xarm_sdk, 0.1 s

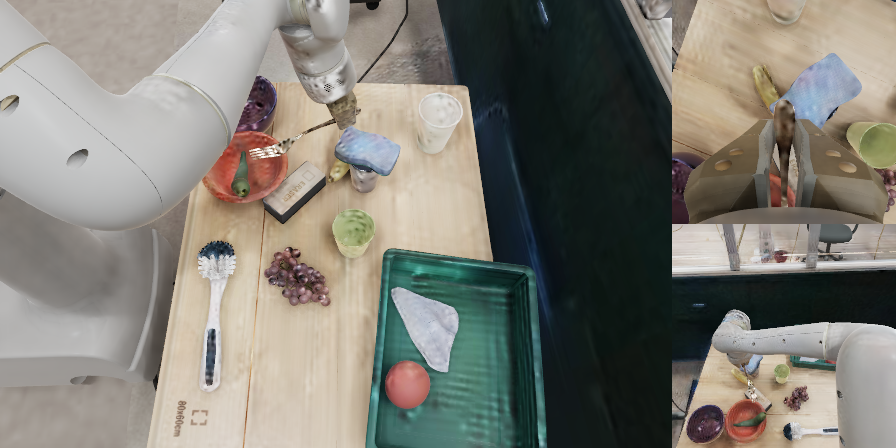R 591 147 181, 22 9 -97, 35 -94 0, 15. Camera 556 -406 853, 2 45 -89, 100 -4 0
arm.set_servo_cartesian([590.7, 147.1, 181.4, -179.8, -13.5, 20.7])
arm.set_gripper_position(90)

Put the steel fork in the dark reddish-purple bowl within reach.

arm.set_servo_cartesian([556.0, 208.4, 188.8, -180.2, -21.6, 22.3])
arm.set_gripper_position(0)
